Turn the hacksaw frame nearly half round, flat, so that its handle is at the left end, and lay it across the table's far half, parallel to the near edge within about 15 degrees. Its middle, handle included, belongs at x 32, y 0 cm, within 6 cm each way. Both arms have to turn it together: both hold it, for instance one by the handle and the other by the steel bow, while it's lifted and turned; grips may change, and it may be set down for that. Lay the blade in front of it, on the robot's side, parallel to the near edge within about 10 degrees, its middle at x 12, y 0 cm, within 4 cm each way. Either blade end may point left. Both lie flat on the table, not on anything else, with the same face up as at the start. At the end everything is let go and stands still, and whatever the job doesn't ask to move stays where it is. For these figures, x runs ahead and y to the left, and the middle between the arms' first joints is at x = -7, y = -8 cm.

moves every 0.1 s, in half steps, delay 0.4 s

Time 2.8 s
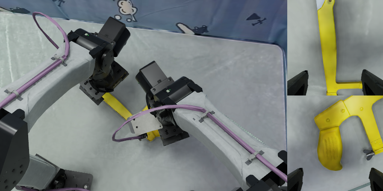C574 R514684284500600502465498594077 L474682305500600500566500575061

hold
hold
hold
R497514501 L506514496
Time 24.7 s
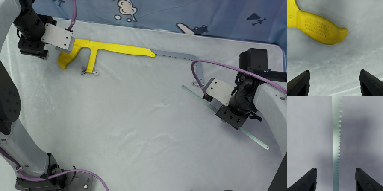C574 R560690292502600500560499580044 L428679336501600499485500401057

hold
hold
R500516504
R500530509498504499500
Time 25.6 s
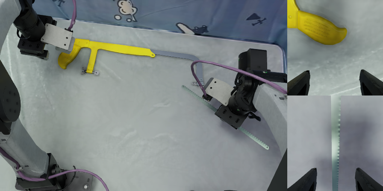C574 R559693293501600500561500580044 L428679336501600499485499401057

R501530503
R500524500
R500516500
R500510500
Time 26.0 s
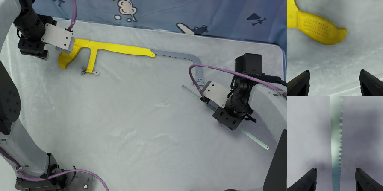C574 R559699292501600500561500579044 L428679336501600499485499401057

R500510500
R499510497
R499508497
R500508496498504499462
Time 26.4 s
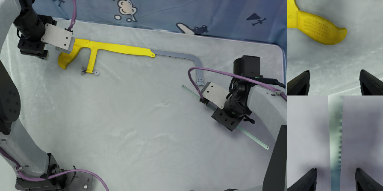C574 R559700293501600501561499579044 L428679336501600499485499401057

R502508496498504499462
R501508498498502499481
R501508498
R501508498
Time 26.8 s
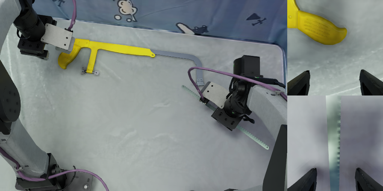C574 R559701293501600500562499579018 L428679336501600499485499401057

R502506496
R502494496
R502482496
R501472498
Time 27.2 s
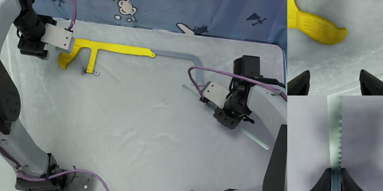C574 R559701293501600500562499578011 L428679336501600499485499401057

R501460498
R502460501
R502464505
R503468508
R502472510
R503472512505500498490
R503472512507500499490
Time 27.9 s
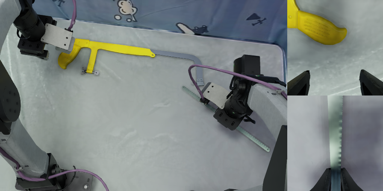C574 R559699291500600497563502578011 L428679336501600499485499401057

R503476512507500499490
R502486505
R502496501
hold
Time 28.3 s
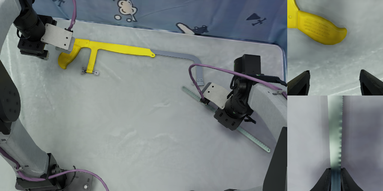C574 R559697292500600499563501578011 L428679336501600499485499401057

hold
hold
hold
R485500500500496500490
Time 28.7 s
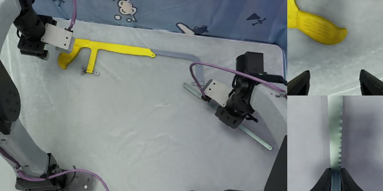C574 R559695292500600500563500578011 L428679336501600499485499401057

R470500499500492500490
R438500496500486500490
R412500491500482500490
R390498485500480500490
R381498481500480500490
R378500479498480499490
R377500481498482499490
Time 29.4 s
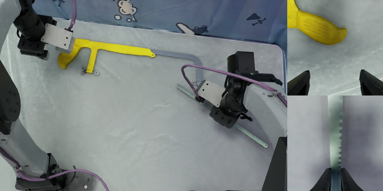C574 R548695292501600500554500584011 L428679336501600499485499401057

R377500486498484499490
R377504486496484498490
R380508483496484498490
R380508483496482498490
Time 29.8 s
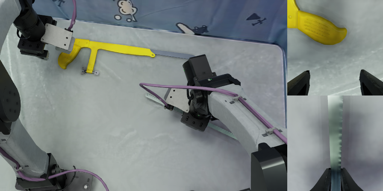C574 R530694290500600501540499592011 L428679336501600499485499401057

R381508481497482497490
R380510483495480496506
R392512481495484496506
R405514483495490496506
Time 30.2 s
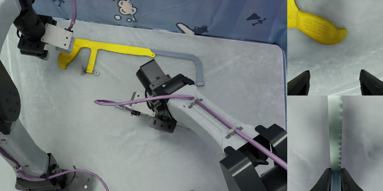C574 R505693288499600502524498597000 L428679336501600499485499401057

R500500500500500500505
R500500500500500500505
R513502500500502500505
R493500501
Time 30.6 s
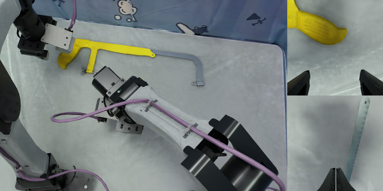C574 R487693287499600502513498599001 L428679336501600499485499401057

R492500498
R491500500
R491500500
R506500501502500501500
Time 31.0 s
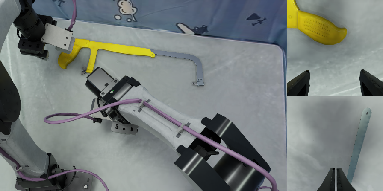C574 R488693287499600502514498599002 L428679336501600499485499401057

R521500503500502500500
R552498506500508500500
R582498504498510499500
R602498507498514499529
R602498507498514499529
R580502503498508499528
R561504501498504499513
R534504498498500499507
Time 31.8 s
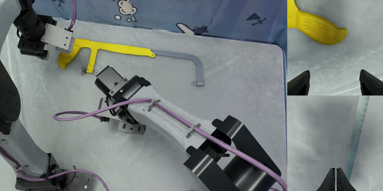C574 R500692288500600501522499598023 L428679336501600499485499401057

R520506496
R511504494
R510506493
R510506493
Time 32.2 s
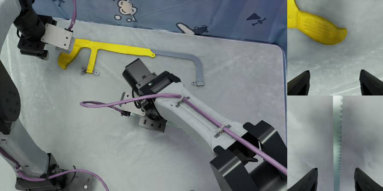C574 R508692289501600501526499597042 L428679336501600499485499401057

R510506493
R509504495
R505500498
hold
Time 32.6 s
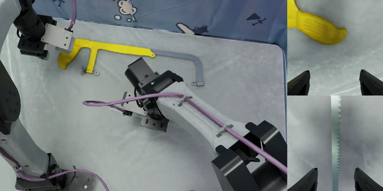C574 R508692289501600501525499597042 L428679336501600499485499401057

hold
hold
hold
R502516501
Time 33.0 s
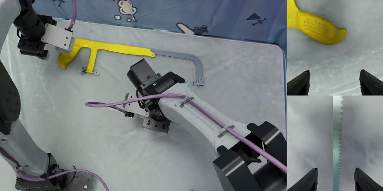C574 R509692288501600500525499597042 L428679336501600499485499401057

R501530503
R503540503
R501546503
R502546501
R501542498
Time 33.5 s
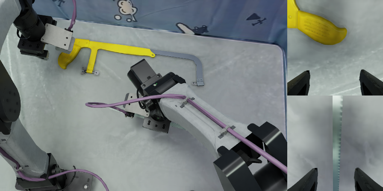C574 R510693288501600501525499597042 L428679336501600499485499401057

R501536498
R501534498
R502530496
R501524498
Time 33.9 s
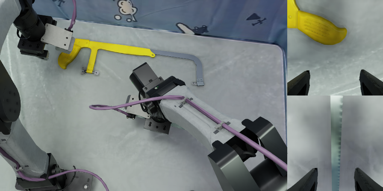C574 R510698288500600501525499597042 L428679336501600499485499401057

R501518498
R502516496
R502516496
R502516495
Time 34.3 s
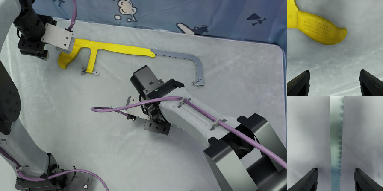C574 R510700289500600502525498597042 L428679336501600499485499401057

R502512495496502498464
R502512496496502498464
R503512497496502498481
R503512499
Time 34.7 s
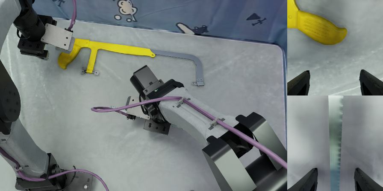C574 R510701289500600502525498597042 L428679336501600499485499401057

R503510497
R503510497
R503510497
R505510498
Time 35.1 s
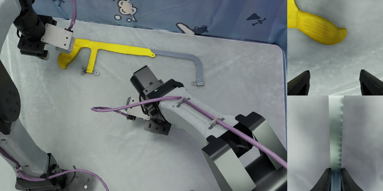C574 R510701288499600501525500597011 L428679336501600499485499401057

R505512498
R503512497
R503512497
R503512497
R505510498
R503510497
R503510497
R503510497
R505512498
R503512497
R503512497
R505500498
R503490497
R482484496499498497490
R460478495
R433478492501494498490
R415480490501490498490
R408484489501490498490
R411486488501492498490
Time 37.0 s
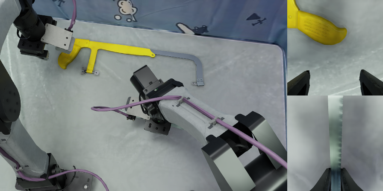C574 R507700288500600500523500597011 L428679336501600499485499401057

R422484488501494498490
R428484489501494498490
R444486492
R457488493
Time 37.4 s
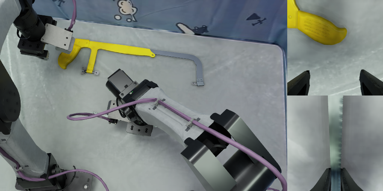C574 R494700286500600500516500599011 L428679336501600499485499401057

R474496495
R484504497
R490500498
R492498498
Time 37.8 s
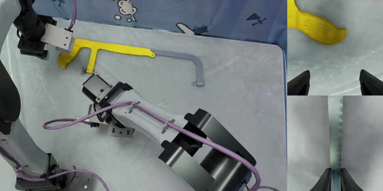C574 R484700285500600500512500599011 L428679336501600499485499401057

R493496497
R493496497
R495496498
R495496498
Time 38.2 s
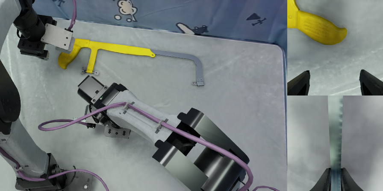C574 R483701285500600500512500599011 L428679336501600499485499401057

R495496498
R498496499
hold
hold
hold
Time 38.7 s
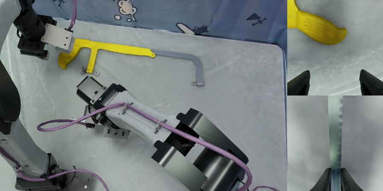C574 R482701284500600500513500599011 L428679336501600499485499401057

hold
R502498501500500500518
R502498501500500500518
R500498500500500500515
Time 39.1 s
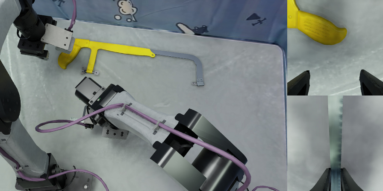C574 R482700284500600500513500599011 L428679336501600499485499401057

R497498503
R497498503
R494498504
R495482502
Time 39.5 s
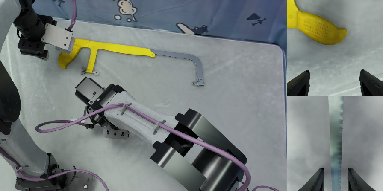C574 R482700284502600500513500599027 L428679336501600499485499401057

R495464502
R506426501501500503513
R519394498501500503513
R547374493501498503529
R569370490501498503522
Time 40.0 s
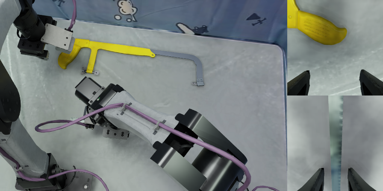C574 R482699284502600500513500599030 L428679336501600499485499401057

R576400487499498502520
R567432482496498498509
R544468481495496496506
R529492480494494495500
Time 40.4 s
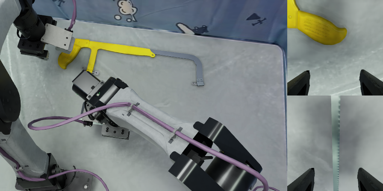C574 R487682285499600502514498599063 L428679336501600499485499401057

R519500487495496496500
R516500490
R512500492
R512500492
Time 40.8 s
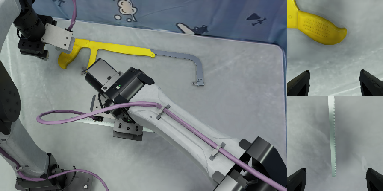C574 R492675284500600501514499599070 L428679336501600499485499401057

R510498493
R506496496
R502494501
R500496500
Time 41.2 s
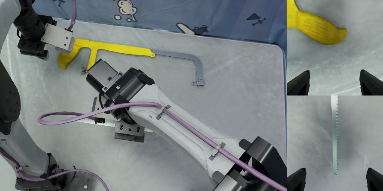C574 R493676283501600500513500599070 L428679336501600499485499401057

hold
hold
hold
hold
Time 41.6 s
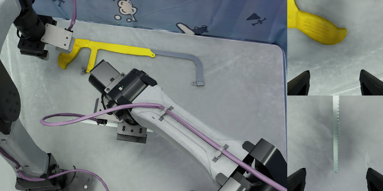C574 R494675283501600500513500599070 L428679336501600499485499401057

hold
hold
hold
hold
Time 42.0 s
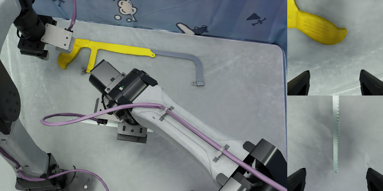C574 R494675283501600500513500599070 L428679336501600499485499401057

hold
hold
hold
hold
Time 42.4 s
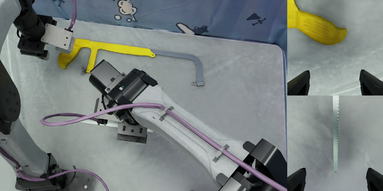C574 R494675283501600500513500599070 L428679336501600499485499401057

hold
hold
hold
hold
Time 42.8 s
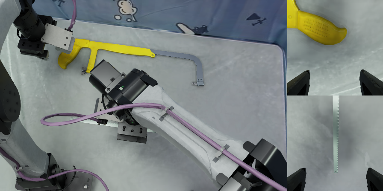C574 R494675283501600500513500599070 L428679336501600499485499401057

done
